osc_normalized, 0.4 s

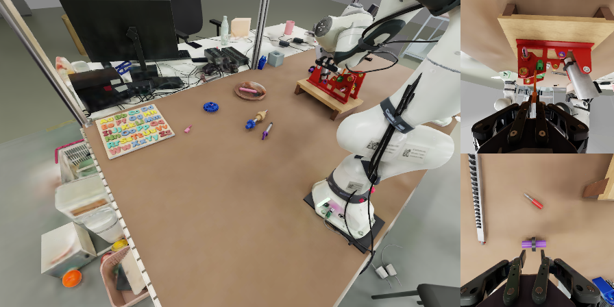R 679 -338 101, 23 0 -97, 4 100 1, 38. L 372 -6 291, -11 -86 -49, 99 -9 -7, 12. Camera 4 1086 669, 47 -45 -76, -62 -78 7

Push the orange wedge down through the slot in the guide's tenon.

[0.000, 0.000, 0.000, 0.000, 0.000, 0.000, 0.14, 0.001, -0.040, -0.059, -0.012, -0.012, -0.009, 1.00]
